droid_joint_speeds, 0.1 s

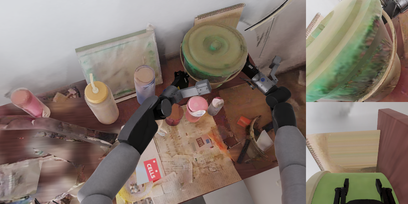R joints 23 36 6 -36 108 47 18, 598 -479 63, 96 28 -7, -10 9 -99, 56. L joints -56 -9 79 -44 -9 11 -9, 574 -257 64, 55 -69 -46, -75 -17 -64, 3. Camera 179 38 933, 35 -13 -93, -35 -94 0

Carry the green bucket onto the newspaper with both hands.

[-0.03, 0.00, 0.06, -0.13, 0.08, 0.01, -0.15, 0.20, -0.01, 0.01, -0.02, -0.06, -0.01, 0.07, 0.03, 0.94]
